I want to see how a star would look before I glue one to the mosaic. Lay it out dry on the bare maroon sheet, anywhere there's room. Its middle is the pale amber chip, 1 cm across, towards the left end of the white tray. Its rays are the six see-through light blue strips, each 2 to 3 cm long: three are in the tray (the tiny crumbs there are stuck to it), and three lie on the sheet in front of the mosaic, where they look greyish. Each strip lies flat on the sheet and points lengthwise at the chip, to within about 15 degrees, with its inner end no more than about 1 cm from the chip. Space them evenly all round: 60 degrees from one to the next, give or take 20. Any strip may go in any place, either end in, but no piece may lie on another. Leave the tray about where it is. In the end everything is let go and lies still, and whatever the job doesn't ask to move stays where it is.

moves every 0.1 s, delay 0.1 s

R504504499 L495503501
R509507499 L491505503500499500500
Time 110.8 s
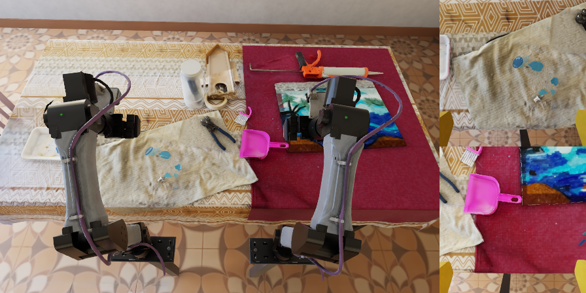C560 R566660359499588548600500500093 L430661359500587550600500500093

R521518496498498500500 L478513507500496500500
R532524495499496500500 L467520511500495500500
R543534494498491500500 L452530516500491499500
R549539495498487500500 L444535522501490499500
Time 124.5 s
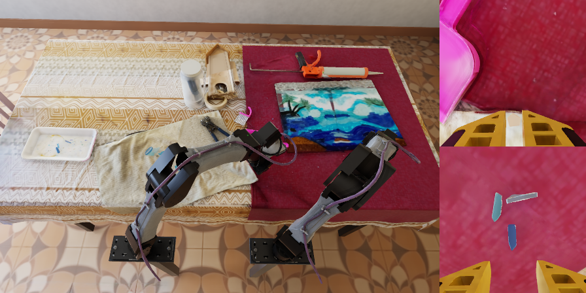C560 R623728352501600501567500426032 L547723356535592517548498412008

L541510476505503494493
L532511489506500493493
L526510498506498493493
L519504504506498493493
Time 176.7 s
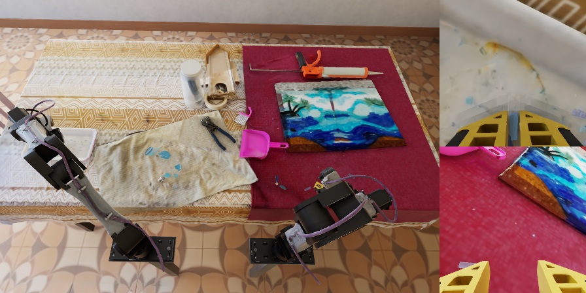C560 R594717345481554582582463543033 L339738390484593532590500543004

R502458506505525486500
R502490506491537501500
R506520504479548517500
R509527501475558523500
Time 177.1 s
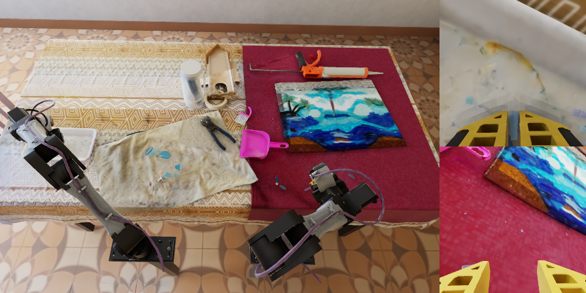C560 R589715346504564577589462526033 L339738390484593532590500543004

R513517497475565520500
R515503495478567516500
R519492497480569515500
R517489498484568517500
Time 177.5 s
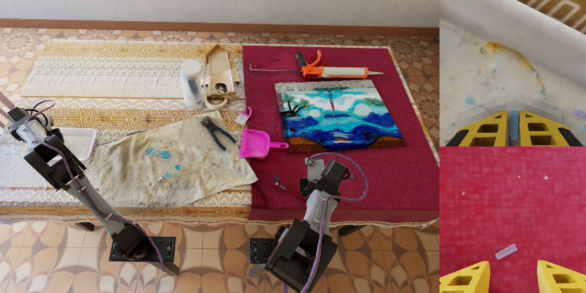C560 R588725344522589540597484483033 L339738390484593532590500543004

R510491498486566520500
R503494496489560522500
R497496497492555524500
R493497499497547523500
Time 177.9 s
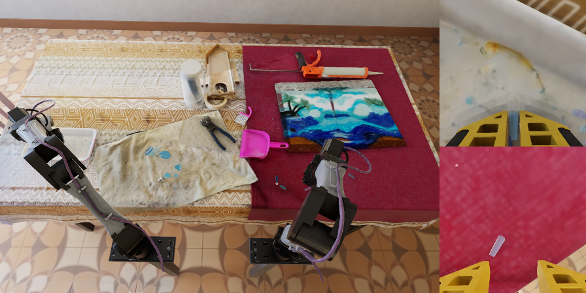C560 R591726343518598509574492433033 L339738390484593532590500543004

R491498501500541522500
R490504503503529516500
R489510507505518511500
R491510510506510507500
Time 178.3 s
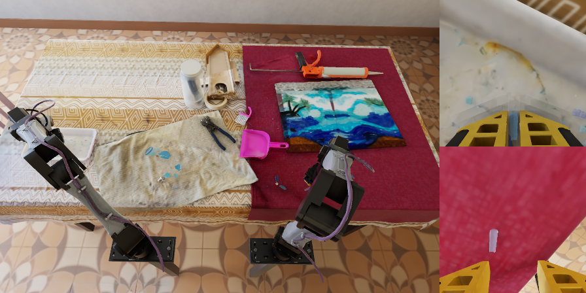C560 R590729340506600499550496414033 L339738390484593532590500543004

R493510510506506505500
R496505513507504503500
R498501515509502502500
R499498516509502502500
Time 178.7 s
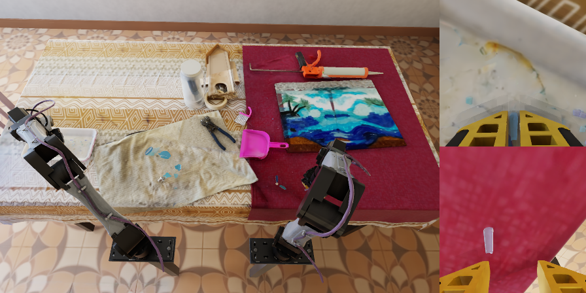C560 R589732339504600497547496412033 L339738390484593532590500543004

R498498515508501502500
R499497515508501502500
R499497515508501502500
R499497513507501501500
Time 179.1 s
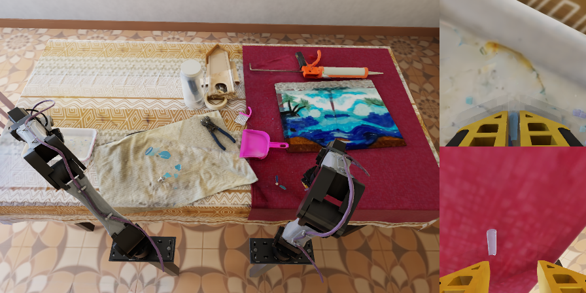C560 R589732341502600500546499411033 L339738390484593532590500543004

R500497510505501501500
R500497506503500500500
R500497504
R501497502
